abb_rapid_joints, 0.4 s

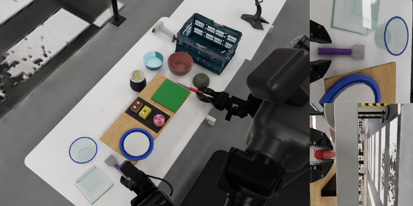R joints -19 -37 105 -54 135 72 56, 357 -262 45, 99 4 -14, -4 100 0, 17. L joints 13 59 -19 -111 68 25 21, 402 307 67, 63 -15 -76, -14 -99 8, 34. Camera 91 552 1332, 28 -42 -86, -83 -55 0
T_ROB_R: MoveAbsJ [-19.3,-36.6,105.2,-53.7,135.0,71.8,55.7], vmax, fine, tool0;
T_ROB_R: g_MoveTo 17.0;
T_ROB_L: MoveAbsJ [13.1,59.0,-19.4,-110.9,67.5,25.1,21.3], vmax, fine, tool0;
T_ROB_L: g_MoveTo 34.3;

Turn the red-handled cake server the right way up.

T_ROB_R: MoveAbsJ [-16.7,-34.4,101.5,-49.2,133.1,72.6,51.2], vmax, fine, tool0;
T_ROB_R: g_MoveTo 31.5;
T_ROB_L: g_MoveTo 35.3;
